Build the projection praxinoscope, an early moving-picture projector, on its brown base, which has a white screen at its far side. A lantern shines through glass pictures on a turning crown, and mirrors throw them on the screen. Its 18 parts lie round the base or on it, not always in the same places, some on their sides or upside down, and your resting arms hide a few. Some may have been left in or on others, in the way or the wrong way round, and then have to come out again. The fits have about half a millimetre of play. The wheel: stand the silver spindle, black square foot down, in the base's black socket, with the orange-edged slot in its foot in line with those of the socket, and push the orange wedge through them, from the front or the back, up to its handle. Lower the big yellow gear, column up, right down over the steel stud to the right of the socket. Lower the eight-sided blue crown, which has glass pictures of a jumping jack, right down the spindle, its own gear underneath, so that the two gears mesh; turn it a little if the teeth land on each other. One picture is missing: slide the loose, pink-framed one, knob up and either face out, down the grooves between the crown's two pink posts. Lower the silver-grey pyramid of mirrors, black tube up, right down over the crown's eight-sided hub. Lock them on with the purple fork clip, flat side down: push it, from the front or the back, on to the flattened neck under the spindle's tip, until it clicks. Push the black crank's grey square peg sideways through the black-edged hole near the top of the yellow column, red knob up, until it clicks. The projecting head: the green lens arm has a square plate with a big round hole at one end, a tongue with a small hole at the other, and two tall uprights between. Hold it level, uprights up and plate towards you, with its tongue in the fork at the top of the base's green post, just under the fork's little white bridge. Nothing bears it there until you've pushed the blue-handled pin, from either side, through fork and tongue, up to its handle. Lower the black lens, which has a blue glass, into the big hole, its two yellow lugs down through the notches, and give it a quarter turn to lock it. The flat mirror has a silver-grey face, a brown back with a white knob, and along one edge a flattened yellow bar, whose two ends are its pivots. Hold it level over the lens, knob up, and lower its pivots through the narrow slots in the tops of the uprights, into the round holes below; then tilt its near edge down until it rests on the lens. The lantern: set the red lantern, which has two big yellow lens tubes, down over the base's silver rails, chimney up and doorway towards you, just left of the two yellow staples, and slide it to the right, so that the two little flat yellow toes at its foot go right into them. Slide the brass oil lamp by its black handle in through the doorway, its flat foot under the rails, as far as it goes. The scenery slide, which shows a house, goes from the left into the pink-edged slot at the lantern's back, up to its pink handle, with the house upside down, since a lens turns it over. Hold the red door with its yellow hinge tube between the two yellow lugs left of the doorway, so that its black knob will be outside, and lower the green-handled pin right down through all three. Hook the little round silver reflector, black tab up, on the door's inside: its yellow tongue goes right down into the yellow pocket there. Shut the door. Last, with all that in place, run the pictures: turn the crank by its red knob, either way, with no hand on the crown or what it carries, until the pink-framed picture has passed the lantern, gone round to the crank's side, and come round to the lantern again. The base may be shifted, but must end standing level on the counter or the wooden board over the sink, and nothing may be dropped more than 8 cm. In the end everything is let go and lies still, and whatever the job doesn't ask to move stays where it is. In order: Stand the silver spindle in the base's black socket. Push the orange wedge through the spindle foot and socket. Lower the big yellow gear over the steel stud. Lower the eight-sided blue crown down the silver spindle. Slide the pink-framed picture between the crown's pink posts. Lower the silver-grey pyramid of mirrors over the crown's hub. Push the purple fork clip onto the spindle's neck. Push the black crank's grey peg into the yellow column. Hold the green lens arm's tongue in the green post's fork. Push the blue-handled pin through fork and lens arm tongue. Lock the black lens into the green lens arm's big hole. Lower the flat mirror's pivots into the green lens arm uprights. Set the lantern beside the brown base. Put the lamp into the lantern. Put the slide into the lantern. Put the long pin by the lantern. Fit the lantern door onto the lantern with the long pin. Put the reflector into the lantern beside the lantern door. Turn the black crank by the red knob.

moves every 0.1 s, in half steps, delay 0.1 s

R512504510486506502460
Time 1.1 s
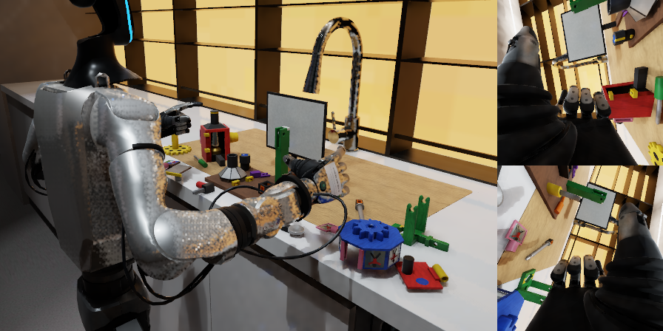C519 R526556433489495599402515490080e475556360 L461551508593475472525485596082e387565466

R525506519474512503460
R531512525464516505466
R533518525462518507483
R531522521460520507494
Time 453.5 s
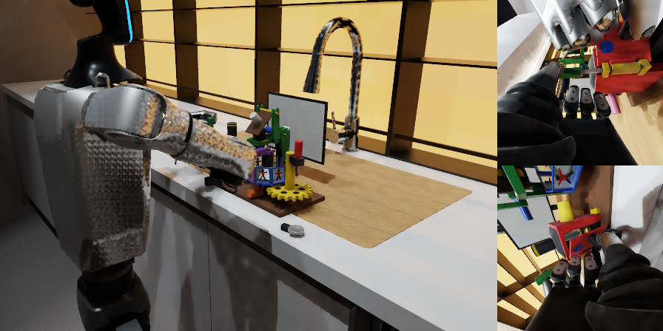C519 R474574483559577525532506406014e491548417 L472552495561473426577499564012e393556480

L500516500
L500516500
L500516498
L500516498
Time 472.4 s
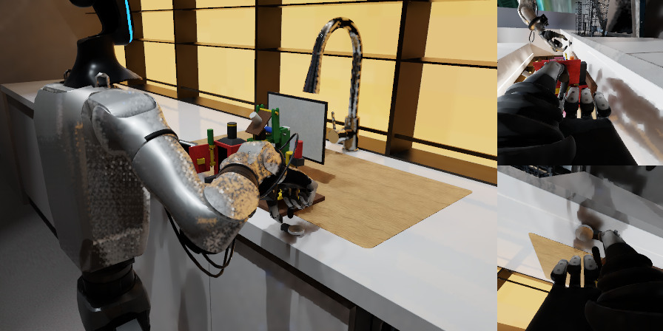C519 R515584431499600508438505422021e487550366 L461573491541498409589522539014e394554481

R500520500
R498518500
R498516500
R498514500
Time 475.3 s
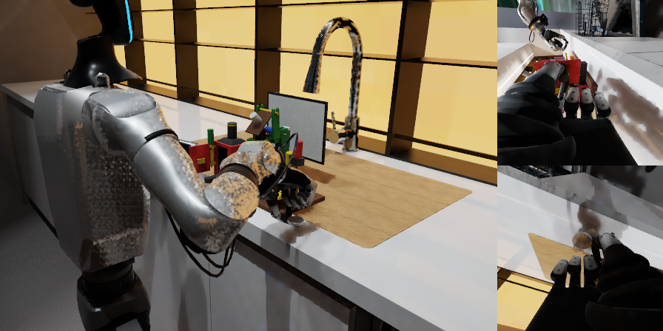C519 R515584431499600507438505422011e487550366 L461573491541498409589522539014e394554481

hold
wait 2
R492494498512496508492
R486486496525490515492
R480480495533486523492
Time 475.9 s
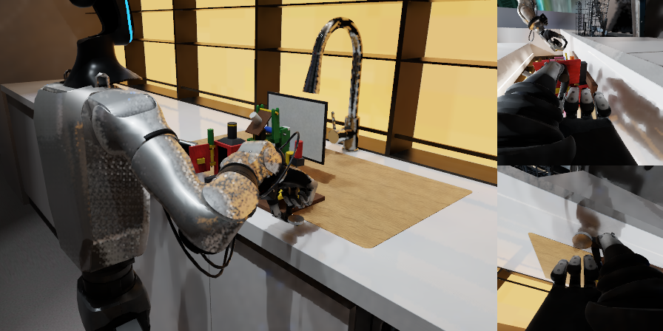C519 R514583430495599513439507421011e486549364 L461573491541498409589522539014e394554481

R478472499537484525492
R480470497537484525492
R480468497537484527492
R480466497535486529492
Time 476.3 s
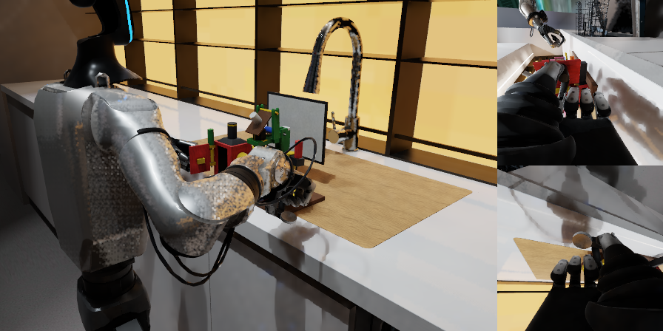C519 R510580429480593530443514419011e482547358 L461573491541498409589522539014e394554481

R478466495533488531492
R476464495531488533492
R474462495529490535492
R472456497527492539492
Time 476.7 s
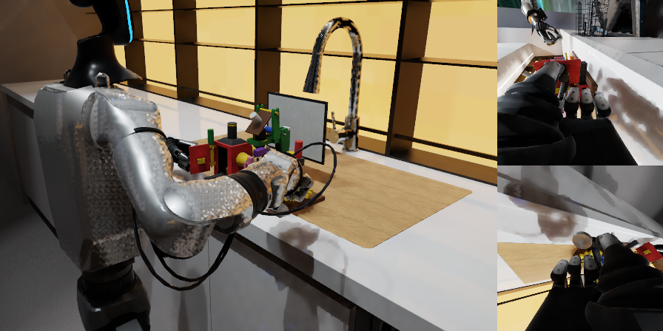C519 R506574429462581544447520418011e480546356 L461573491541498409589522539014e394554481

R468454497524494543492
R464448505520498545492
R460446511516502547492
R461454517509506540492
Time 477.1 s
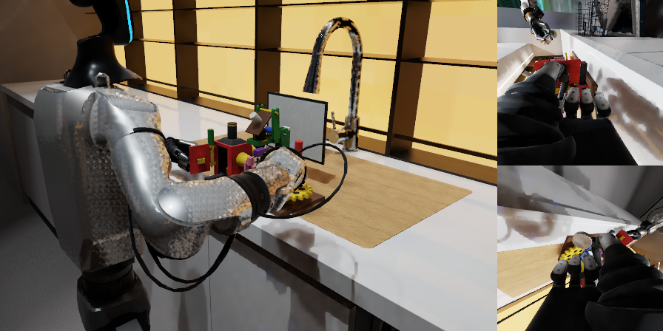C519 R500564430442561553444517419011e479545355 L461573491541498409589522539014e394554481

R465462521503508532492
R467470523501510526492e504478494
R469472523499512524492
R467476529501514522492
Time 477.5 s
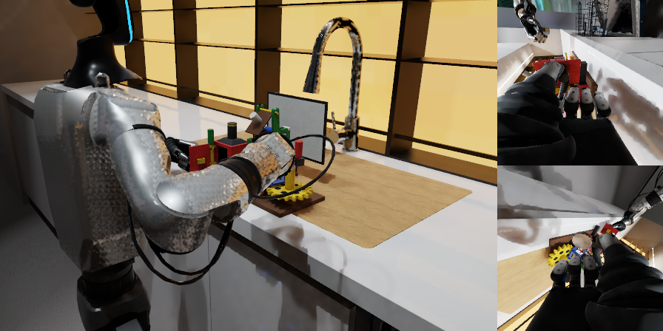C519 R495559433436552556439510421011e479543355 L461573491541498409589522539014e394554481

R465478537501516520492
R463480541501518520492
R461486541497518522492
R463494543499518520492
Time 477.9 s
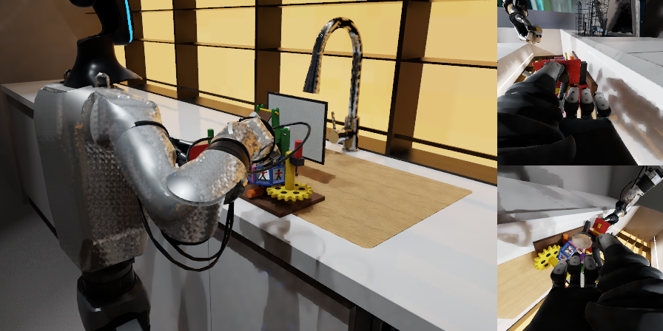C519 R489553440437545563431506427011e483541357 L461573491541498409589522539014e394554481

R463502543499516520492
R464510545499516520492
R464512545499518520492
R464518545499516518492e537530575
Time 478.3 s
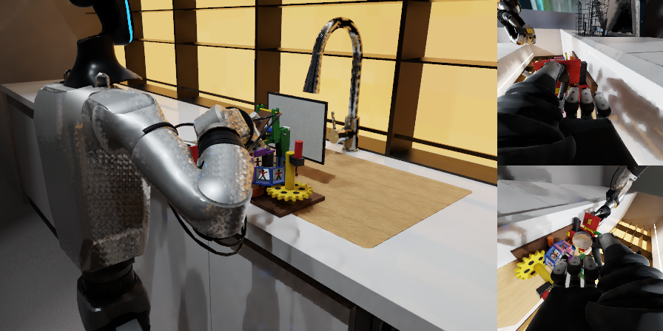C519 R482549450440537571425503434011e490545365 L461573491541498409589522539014e394554481

R466522545499514516492e527530577
R466524547499512516492
R466522551501512516492
R472526561502510514492
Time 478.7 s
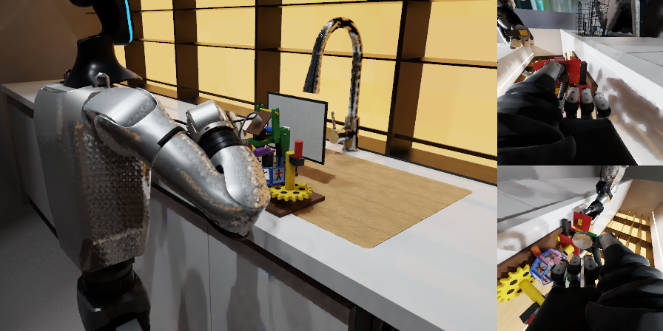C519 R476549459443529577420499440011e494551380 L461573491541498409589522539014e394554481

R476530569504510512492
R481530575508512510492
R486530569514510508492
R490532558516506505492
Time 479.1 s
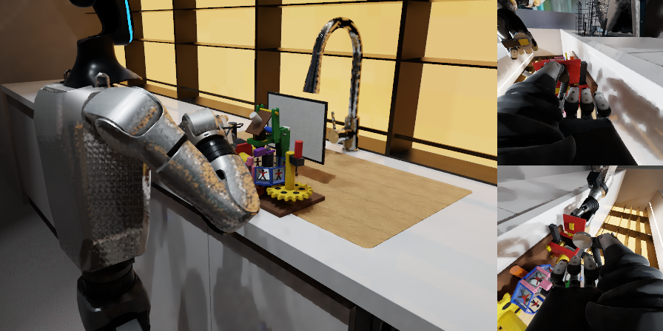C519 R471552471445521581417496445011e491558393 L461573491541498409589522539014e394554481

R490530552520504503492
R484526547518502503492
R485518533514502502492
R489518524514500502492
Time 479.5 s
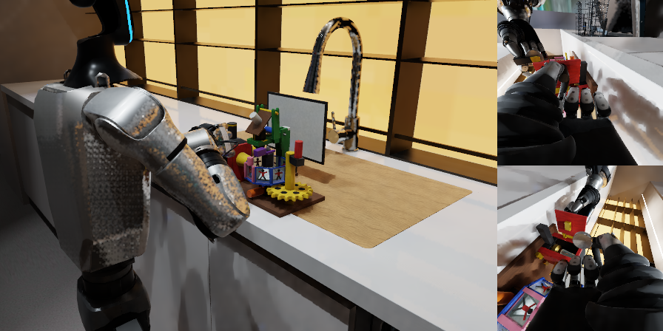C519 R471557480448511585415499448011e488562396 L461573491541498409589522539014e394554481

R489518522514500502492
R489516520514498502492
R487512516512498502492
R486510514510498502492
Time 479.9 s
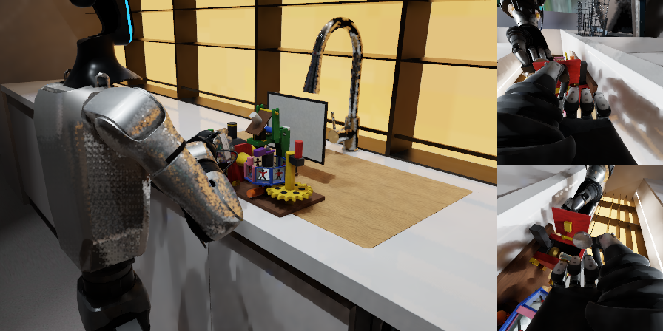C519 R471560484450505586414502450011e485564397 L461573491541498409589522539014e394554481

R484510515510498502492
R486512512510496500492
R486510510510496500492
R486506506506496500492
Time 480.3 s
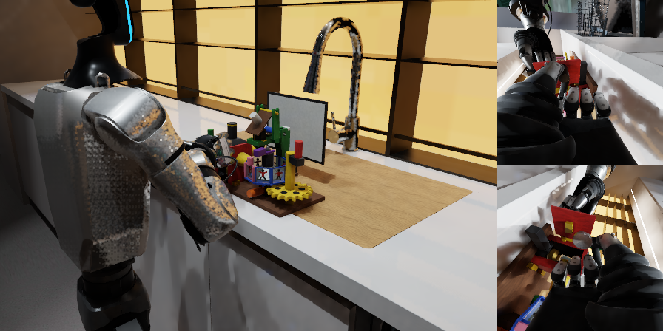C519 R471562486450500587413504450011e484565397 L461573491541498409589522539014e394554481

R484502505
R484500503
R484500501
R484498501
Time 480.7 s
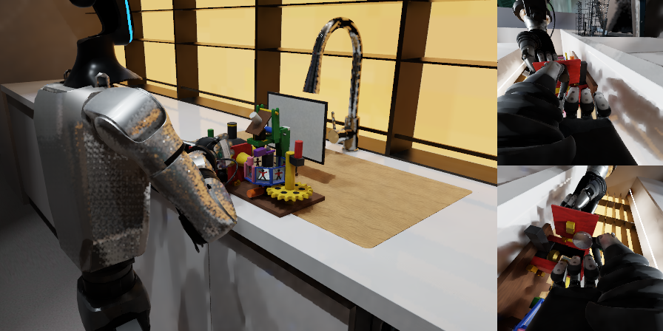C519 R471563487450499587413505450011e483565398 L461573491541498409589522539014e394554481

R484498501
R488498500
R492498500
R496498500
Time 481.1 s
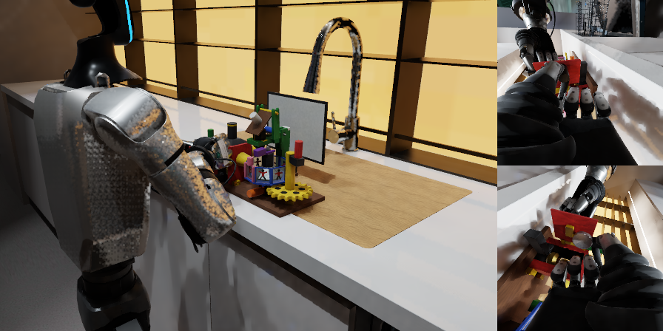C519 R469563487449498586414505449011e483565398 L461573491541498409589522539014e394554481

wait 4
R500502500
R500504500500502502492
R500504502
R502504502
R504506502
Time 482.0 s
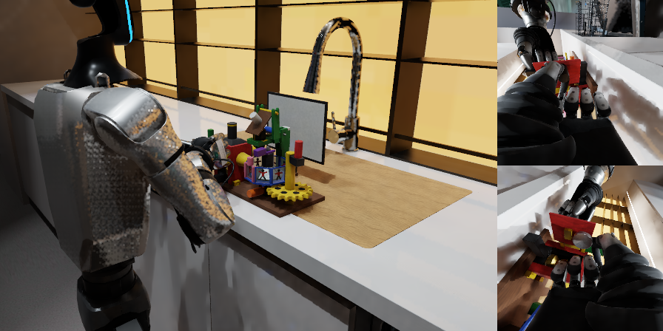C519 R468563487449497586414504449011e482566398 L461573491541498409589522539014e394554481

R502506502498502502492
R502506502
R502508502
R504510502
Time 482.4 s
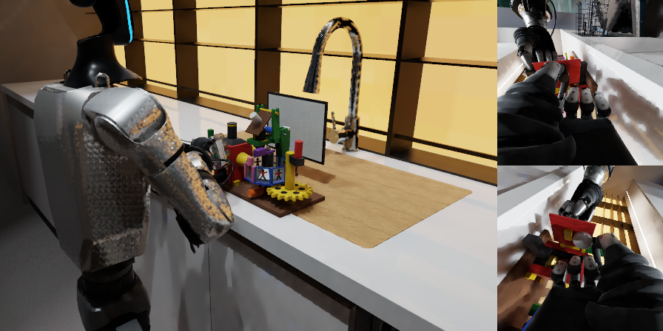C519 R468563487449497586414504449011e482566398 L461573491541498409589522539014e394554481

R504508502498504502492
R502506502
R502508504
R502512504
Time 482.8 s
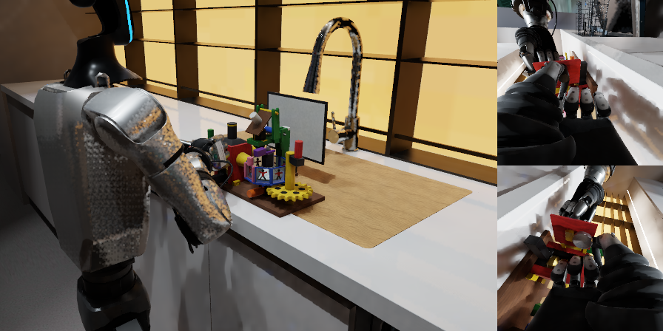C519 R468564487450497587413503450011e481566399 L461573491541498409589522539014e394554481

R502514504
R500514502
R500514502
R500514500
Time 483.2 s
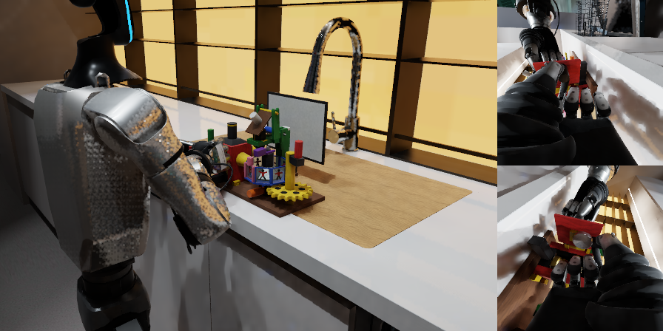C519 R468565488451497587413503451011e481566399 L461573491541498409589522539014e394554481

R500514500
R500514500
R500516502
R500518502
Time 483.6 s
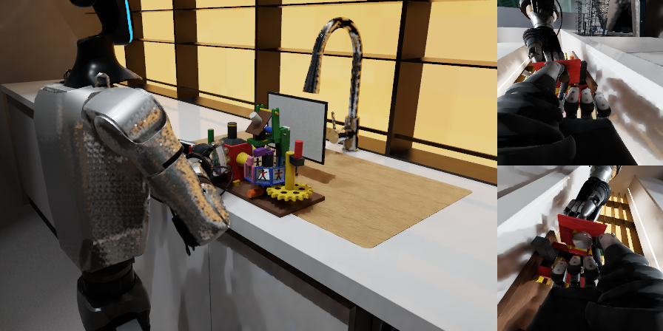C519 R468566488451495587413504451011e480567398 L461573492541498409589522540014e394554481

R500522500
R500500500500500500492
hold
hold
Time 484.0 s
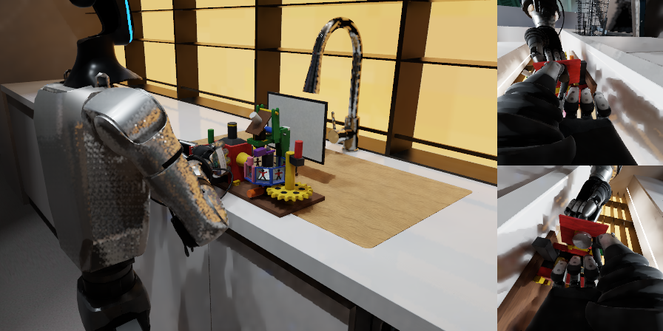C519 R468567488451495587413504451011e480567398 L461573492541498409589522540014e394554481

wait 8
R500500500
R500502500
R500504500
R500506500
